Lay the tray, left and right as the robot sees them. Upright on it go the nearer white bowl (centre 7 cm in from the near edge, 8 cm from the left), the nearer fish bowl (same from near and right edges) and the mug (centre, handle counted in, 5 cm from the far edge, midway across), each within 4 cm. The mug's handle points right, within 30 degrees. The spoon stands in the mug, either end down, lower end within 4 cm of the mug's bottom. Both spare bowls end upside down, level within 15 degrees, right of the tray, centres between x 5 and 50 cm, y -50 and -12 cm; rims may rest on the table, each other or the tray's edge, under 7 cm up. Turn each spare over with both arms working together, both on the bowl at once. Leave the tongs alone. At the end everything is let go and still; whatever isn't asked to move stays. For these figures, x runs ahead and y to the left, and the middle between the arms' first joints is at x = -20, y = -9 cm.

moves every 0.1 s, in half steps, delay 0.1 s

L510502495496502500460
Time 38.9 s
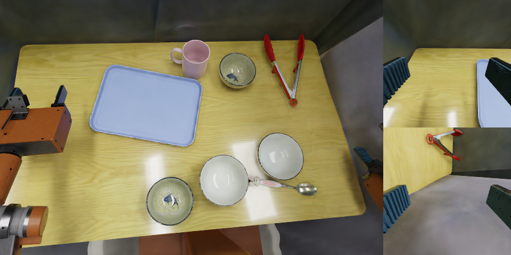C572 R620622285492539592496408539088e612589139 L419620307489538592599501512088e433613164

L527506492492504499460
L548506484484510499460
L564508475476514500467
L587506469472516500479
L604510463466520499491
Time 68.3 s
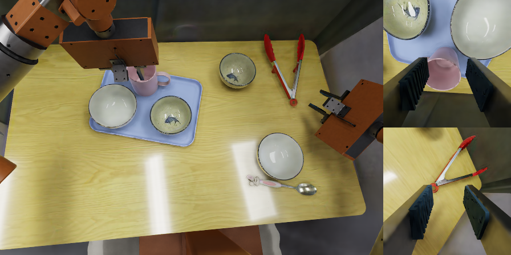C572 R591628314482571568550447569034e574604198 L472619317510599505401511491048e417581263

R424500594469518537500 L588460427476474456534
R422502594467518539500 L592464430472472451521
R420500594467520539500e509474629 L594464432470470449509
R424498588469520537500e529480613 L585468439468468449500
R433502581471516534500 L577472444468466451500
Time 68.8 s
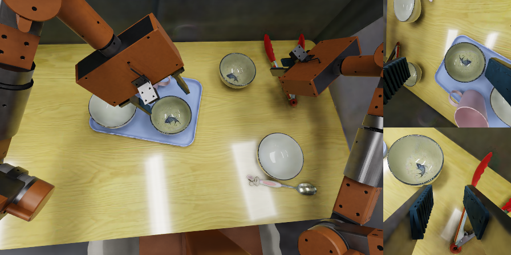C572 R567629338463580547574495567034e572599234 L496608297552585489420544460088e427594252

R444502566476512528500 L564478453464464453500
R457502553480512522500e516474566 L554480460462464455500
R471498538487508515500e516484544 L543482470460462456500
R484500525491504509500 L536486473458462456500
R493502511496504506500 L526490478456462456500
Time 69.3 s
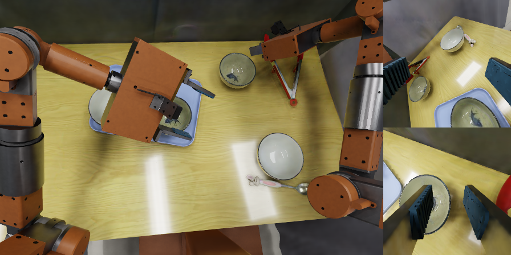C572 R555630352450579535578524557034e575592252 L512602287587549491464550421088e440608229

L518490481456462456500
L501496490454462456500
L486500495453464458500
L468506503451464458500
L455508510451462458500
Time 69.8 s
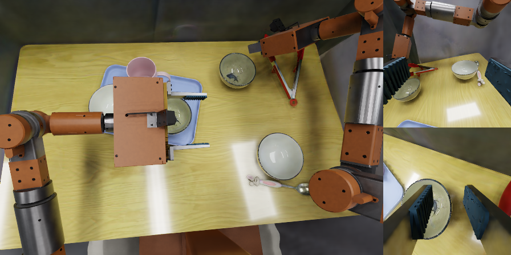C572 R554630353449578535578526556034e575591253 L512599285599508513512515402088e454615202

L449512514453462460500
L449512512453466460500
L457510510461472469500
L465508509470476475500
L477506506479484482500e513494467
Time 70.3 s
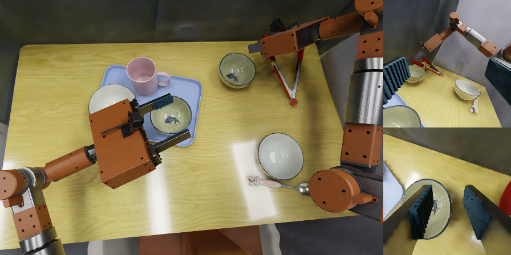C572 R554630353449578535578526556034e575591253 L500601288588487545539467414088e465613184

L488504503487492489500e500498478
L494502499494496496500
hold
hold
hold
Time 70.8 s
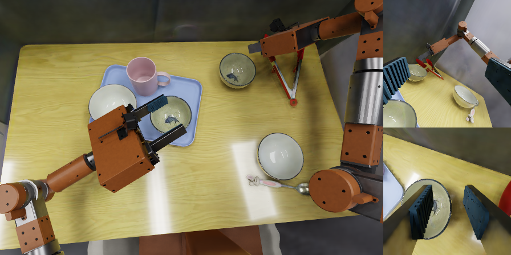C572 R554630353449578535578526556034e575591253 L497601289584484552541457420088e468612180

hold
R500510498
R502522496
R501542492
R497560488
R495558488
R493550489
